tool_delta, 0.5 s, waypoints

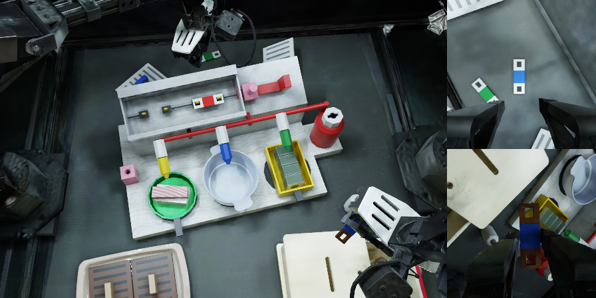R 199 605 144, -37 90 24, -76 -44 48, 20. L -69 717 579, 17 98 -5, -33 1 -94, 40. Camera 805, -2 91 42, 100 2 0

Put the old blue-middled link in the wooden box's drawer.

R506390494507493477480 L500500500500500500500
